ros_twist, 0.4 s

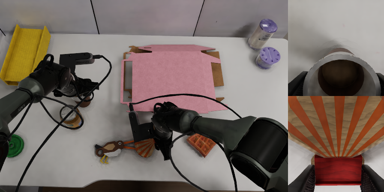R 221 -55 33, 0 1 -100, 98 20 0, 44. L 361 218 108, 25 -1 -97, 2 -100 1, 62. Camera 10 5 863, 40 -1 -91, 0 -100 1

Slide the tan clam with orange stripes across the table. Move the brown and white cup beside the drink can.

right_twist: {linear: {x: 0.000, y: -0.045, z: -0.001}, angular: {x: 0.00, y: 0.00, z: 0.03}}
right_gripper: {position: 0.033}
left_twist: {linear: {x: 0.001, y: 0.003, z: -0.028}, angular: {x: 0.00, y: -0.01, z: 0.00}}
left_gripper: {position: 0.051}
